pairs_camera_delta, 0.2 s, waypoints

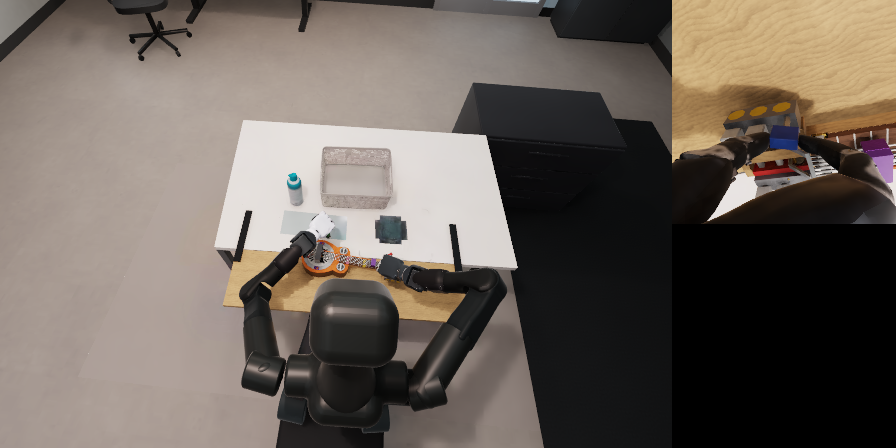R 206 200 1287, 13 40 90, -89 -35 29, 19, tips -15 96 167, -15 141 177, -33 104 137, -39 104 115, -53 104 115. L -49 28 1328, -2 39 92, 78 -57 26, 13, tips 41 112 146, 41 156 144, 50 116 106, 63 116 91, 86 113 82. Camera 1286, 2 -52 -86

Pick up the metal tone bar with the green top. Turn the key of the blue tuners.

R: position x=+0 y=+3 z=+0 rotation rx=+0.4 ry=+1.2 rz=+6.0 grip=-19 thumb thumb_x=+0 thumb_y=+0 thumb_z=+0 | L: position x=+26 y=+21 z=-17 rotation rx=-2.0 ry=+1.2 rz=+4.3 grip=-13 thumb thumb_x=+0 thumb_y=+0 thumb_z=+0 little little_x=+0 little_y=+0 little_z=+0
